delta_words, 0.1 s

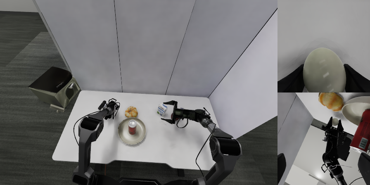R 190 757 452, -85 39 36, -18 42 -89, 97. L -210 925 530, -27 91 30, 45 -15 88, 46. Camera 955, 2 78 63, 100 -3 0

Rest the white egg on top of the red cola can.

R open 1 L right 12 up 52 near 15 tipnear 1 cw 6 tipleft 1 close 4
